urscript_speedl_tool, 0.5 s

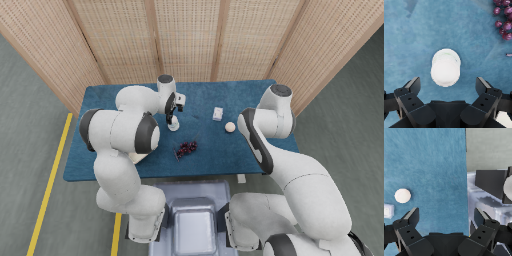R 304 836 423, 0 100 -1, -4 -1 -100, 85. L -106 1016 633, 0 100 0, -8 0 -100, 85. Camera 1138, 2 88 48, 100 -2 0

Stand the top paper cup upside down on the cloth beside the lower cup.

speedl(in_tool([0.000, 0.000, 0.000, 0.00, 0.00, 0.00]), a=5) # right
rq_move(0) # right
speedl(in_tool([0.002, -0.003, 0.036, 0.00, 0.00, 0.00]), a=5) # left
rq_move(0) # left
